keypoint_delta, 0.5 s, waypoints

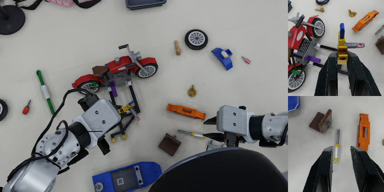R 144 620 148, -73 67 14, 13 -6 99, 23. L -50 563 171, 62 54 57, 58 18 -80, 11. Camera 684, 0 94 34, 100 0 0

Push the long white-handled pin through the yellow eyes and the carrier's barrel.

R509519488503505502512509510 L500501500494497508507501490
